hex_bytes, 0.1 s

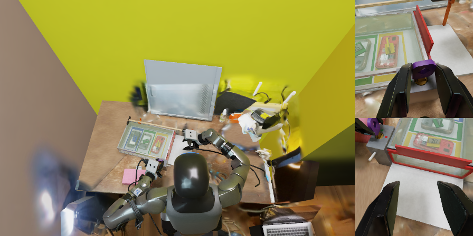R 12 1031 433, -77 63 -3, -1 4 100, 43. L -113 1058 354, 38 41 83, 91 1 -42, 26. Camera 1156, -2 87 50, 100 2 0

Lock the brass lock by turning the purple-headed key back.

80D7E28078138177ED779800800800800800800FFF
